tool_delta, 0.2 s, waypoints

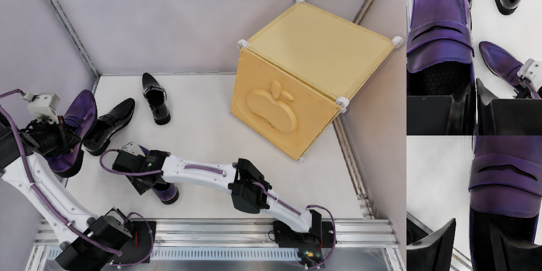R -219 787 271, -38 87 30, 72 8 68, 44. L -387 574 335, 12 61 78, 99 -10 -8, 5. Camera 859, -2 86 51, 100 3 0

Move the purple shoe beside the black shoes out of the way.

R506504500497504502501 L500500500501500501495
